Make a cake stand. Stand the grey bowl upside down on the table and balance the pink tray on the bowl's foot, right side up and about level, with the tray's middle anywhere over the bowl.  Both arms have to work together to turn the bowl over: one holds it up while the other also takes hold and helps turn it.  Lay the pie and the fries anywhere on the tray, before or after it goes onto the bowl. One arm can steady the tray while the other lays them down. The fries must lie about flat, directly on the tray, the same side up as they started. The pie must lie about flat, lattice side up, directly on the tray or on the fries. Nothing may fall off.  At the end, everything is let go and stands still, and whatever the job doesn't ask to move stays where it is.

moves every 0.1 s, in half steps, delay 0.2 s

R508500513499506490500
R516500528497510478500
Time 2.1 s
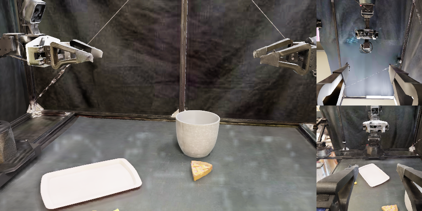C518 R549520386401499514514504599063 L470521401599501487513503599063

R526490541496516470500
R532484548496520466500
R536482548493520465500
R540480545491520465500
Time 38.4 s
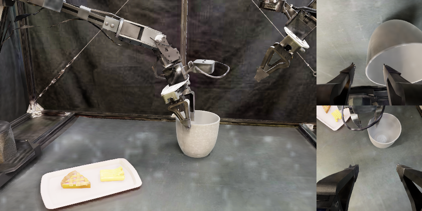C518 R559535410442576529547502588062 L524573423540591487531500595045

L508532497
L506532497
L506530497
L504524498
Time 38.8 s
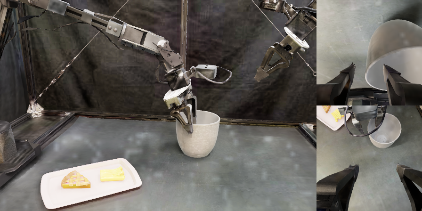C518 R559535410442576529547502588062 L525576423540591487531500595045

L502518498
L500516500
L498518500
L498518500
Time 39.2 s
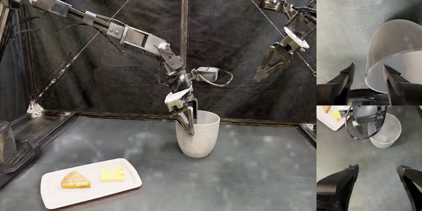C518 R559535410442576529547502588062 L526577422540591487531500595045

L498518500
L500512500
L500506500
hold
hold
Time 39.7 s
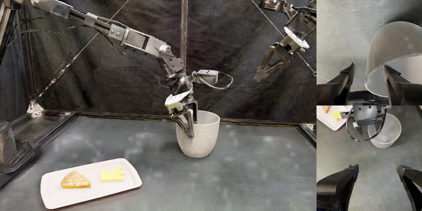C518 R559535410442576529547502588062 L526579422539591487532500595045

hold
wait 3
R496494499498504512500 L500500500500500500460
R492490499493510523500 L500500500500500500460
R486480498488514534500 L500500500500500500469
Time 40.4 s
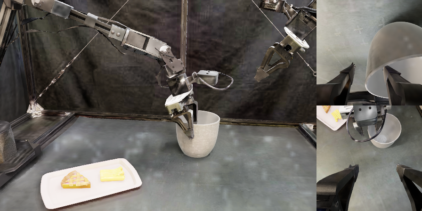C518 R559535409441575529547503588062 L526579422539591487532500595031

R486476500485518538500 L500500500500500500489
R484476500483518541500 L500498500500500500495
R482476498481518543500 L500498500500500500495
R482476498481518543500 L500498500500500500495
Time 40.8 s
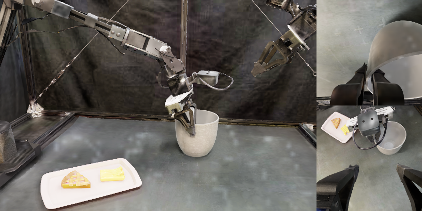C518 R556531408429564529552520583062 L526579422539591487532500595005

R482476498481518543500
R482476498479518541500
R482474498477518539500
R482474498479516537500 L500468500
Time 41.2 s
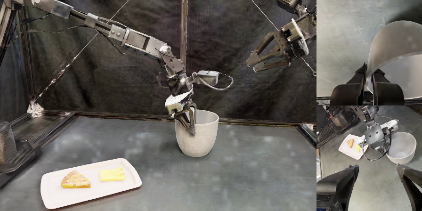C518 R552527408417548530552543574062 L526579422539591487532500595005

R481478494480512535500 L498440500502500502495
R485482496485508526500 L500432500
R485480496481510527500 L490420497518498498495
R483476496480512531500 L481414496534496500495
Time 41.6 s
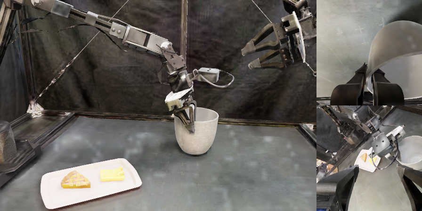C518 R549523407412534532547562563062 L525574422536592487533500595005

R479474495476512535500 L475422491544498498495
R479474495474512534500 L474438487546500496495
R479476495470514532500 L469452492546500494495
R479478495468514532500 L463462497548498496495
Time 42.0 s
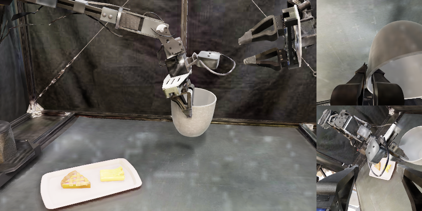C518 R546518407409521535537578551062 L522563421536593509530479593005

R477478495470514530500 L464464499548500494495
R477478495469514528500 L464464499547502490495
R477476495467516524500 L466464498547504486495
R477474495467518524500 L466464500546504484495
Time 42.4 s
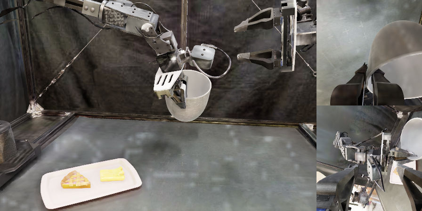C518 R543513406409510539524592530062 L517557421540585534528454584005

R475466495467518524500 L466464498544508482495
R475464495467520522500 L466464498544510482495
R475464497466520521500 L466464498544514480495
R475464495466522521500 L467464498542514478495
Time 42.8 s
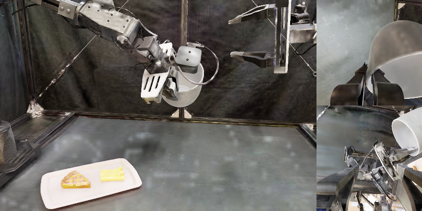C518 R539510405413508548513599507062 L513551420550569552524431569005

R475464495466524519500 L469468498535516477495
R477464493466524517500 L474472499532516480495
R477466493466524515500 L482484502521510487495
R479466493466526515500 L488494504512504496495
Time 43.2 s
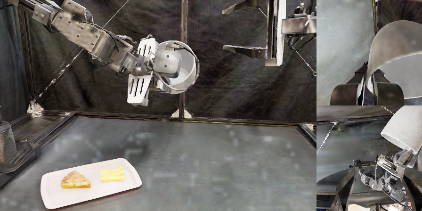C518 R535506405419511558502599484062 L508545419563550559518416551005

R481466494467526512500 L493500507
R481466494467526510500 L493502507
R472474506467528510500 L493502507
R462482515467528510500 L493502505
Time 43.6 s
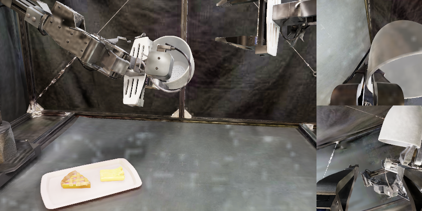C518 R532502404429520567492593464062 L508544418565547560518414548005

R454500532479518507500 L495502505
R454510546491510505500 L496500502
R459514554499504504500
R464510547
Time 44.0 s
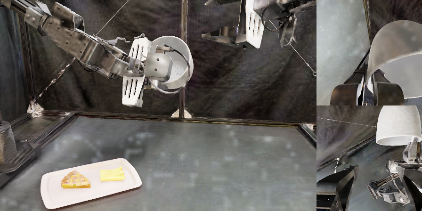C518 R524504408437529572484586451062 L507544419565546561518413546005

R478498529
R481494523
R483492522
R481492525
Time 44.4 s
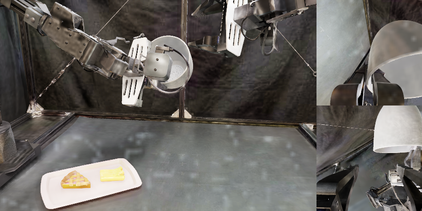C518 R520508414437530572483585451062 L507544419565546561518413546005

R485490524
R486490518
R488488518
R490486517
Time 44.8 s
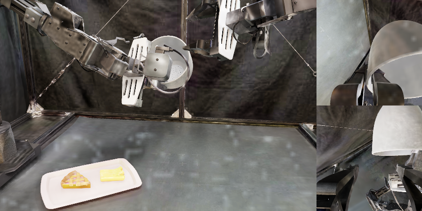C518 R517510417437530572483585451062 L507544419565546561518413546005

R490486517
R492486517
R496482513
R497480508
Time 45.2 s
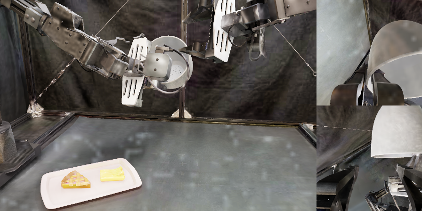C518 R515512419437530572484585451062 L507544419565546561518413546005

R499480508
R499480506
R501478506
R501480506
R501484504
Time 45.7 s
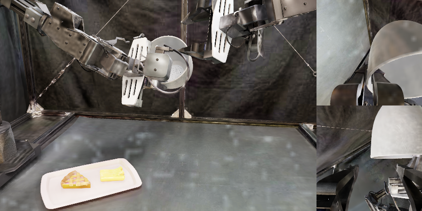C518 R515511419437529572483586451062 L507544419565546561518413546005

R501486504
R502490502
R502492502
R502494500
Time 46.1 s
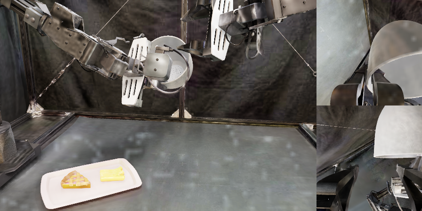C518 R514510420437528573482586452062 L507544419565546561518413546005

hold
hold
hold
hold
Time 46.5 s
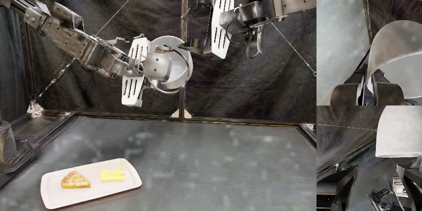C518 R515509420437527573482586452062 L507544419565546561518413546005

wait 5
R482508514500502498488
R465510529502504498488
R471514524502502498493
R471516526
R469516524
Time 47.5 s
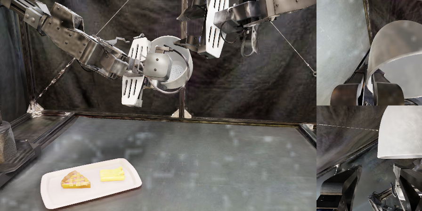C518 R511509423438527574482586453051 L507544419565546561518413546005

R469516528
R477514521
R480512517
R483512512
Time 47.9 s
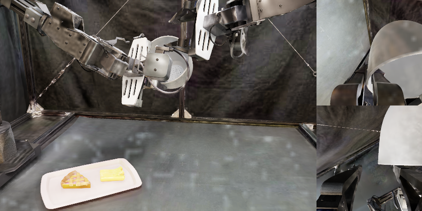C518 R507511427438527574482587453051 L507544419565546561518413546005

R483510512
R486512514
R486510514
R486510514
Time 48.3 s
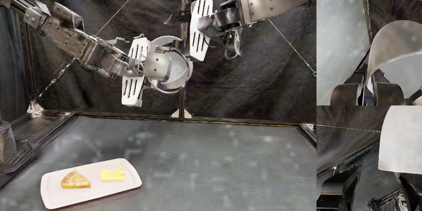C518 R505512430438527573482587453051 L507544419565546561518413546005

R489508509
R493508505
R497506504
R498506502
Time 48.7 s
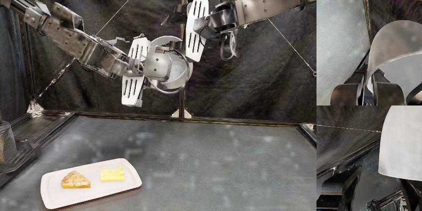C518 R503512431437527573482587453051 L507544419565546561518413546005

R498506502
R498506502
R498506500
R498504500
hold
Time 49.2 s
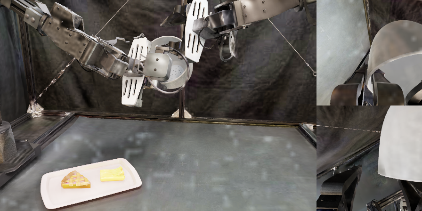C518 R503513431438527573482586453051 L507544419565546561518413546005

hold
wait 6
R502500500500502500460
R502500500500502500460
R502500502502502498463
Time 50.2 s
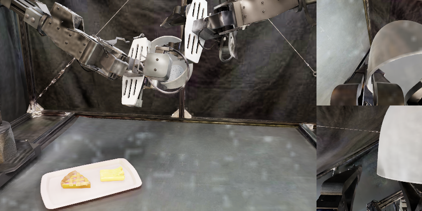C518 R503513431438527573482586453037 L507544419565546561518413546005

R500500502502500498483
R500496502502500500495
R500496502500500500495
R500498502500500500495
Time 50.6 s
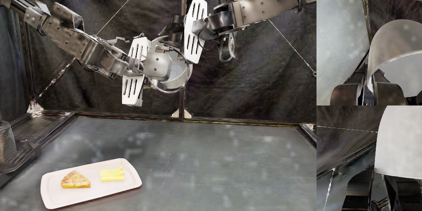C518 R503514431438527573482586453006 L507544419565545561518413546005

hold
hold
hold
hold
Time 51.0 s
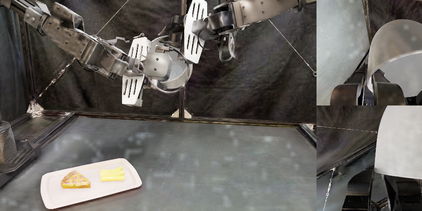C518 R503514431438528573482586453006 L507544419565546561518413546005

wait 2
R497500494512500496495 L502506502511502494495
R496500488523500493495 L503512506521502491495
R493506481533500488495 L505518507531502488495
R495512474537500487495 L507524507537502489495
R494514472539500487495 L509524507541502487495
R494514472541500487495 L509524509543502486495
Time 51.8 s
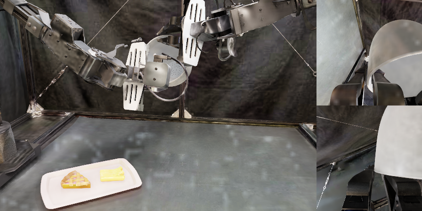C518 R501513429439518577488594468006 L508545422567531567511406532005

R494516472542500484495 L507524511545502488495
R496518472544502484495 L508522513547502488495
R497518474545500486495 L508520515547504488495
R497518476543500486495 L508518517543504490495
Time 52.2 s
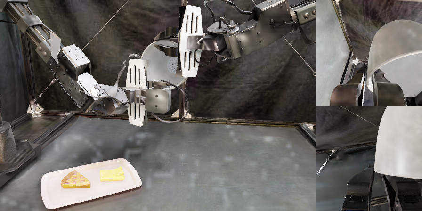C518 R499516424440505580497600492006 L509547425569507573502400508005

R500514484529500492495 L507514511531504494495
R500512486525500493495 L507512507528502494495
R500514486525500493495 L505512505526502495495
R500514482525498491495 L507512507526502495495
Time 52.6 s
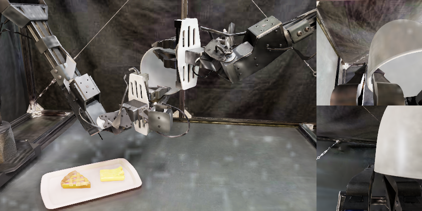C518 R498519421441493580504599512006 L510548428568488572496401487005

R502508486517498494495 L506508501518504496495
R502508488519500493495 L506506503518504496495
R500510484523498493495 L507506505521502493495
R502510486523500491495 L509508505521502493495
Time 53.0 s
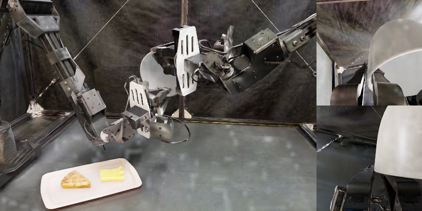C518 R498521420440486579507597523006 L510549430568477570492403476005

R502508488515498494495 L506506501514502496495
R505500489508498497495 L506506497506504499495
R505500491 L503506496
R505502493 L503506496
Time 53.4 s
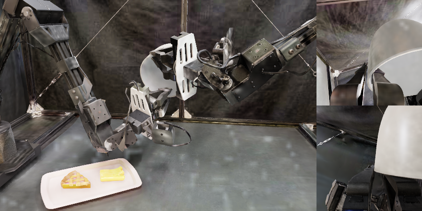C518 R497522419440481577511594531006 L511549431567469567490406468005

R505502491 L503506496
R503500494 L503506496
R503498496 L503504496
R501496496
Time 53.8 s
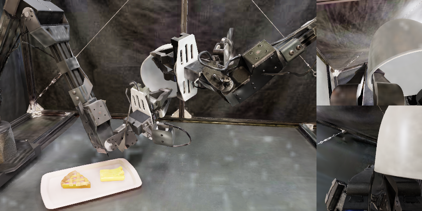C518 R498523418439481577511594532006 L511549431568469567490406467005

R501494496
R502496498
R502496498
R500494498
R500494500
R500494500
R500494500
R500494500
hold
R500496500 L500500500500500500535
L500500500500500500535
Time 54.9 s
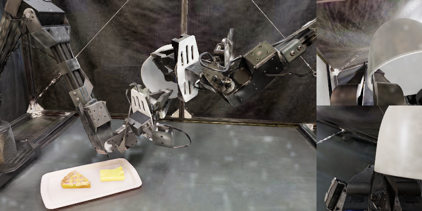C518 R498523418439481577512594533006 L511549431568469566489406467005

L499500504500498500526
R498508500 L497500510500496500507
R498510500 L495500511
R498508500 L497498508
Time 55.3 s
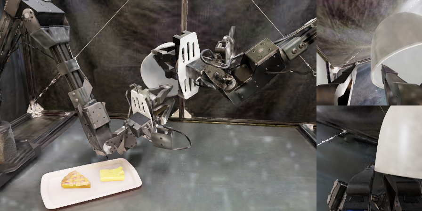C518 R498521418439480577510594533005 L512550429569469565489406467039

R498510500 L497496510
R498510500 L499498508
R498506500 L499498504
R498508500 L480506482
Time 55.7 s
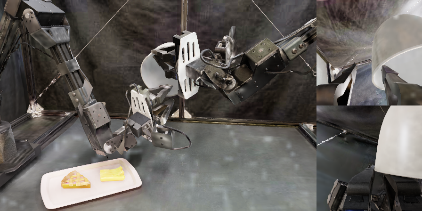C518 R498521418439480577510594533005 L512550430569469566489406467039

R498508500 L459516461
R498504500 L457520451
L447522450499498504500
L434522458495492509500
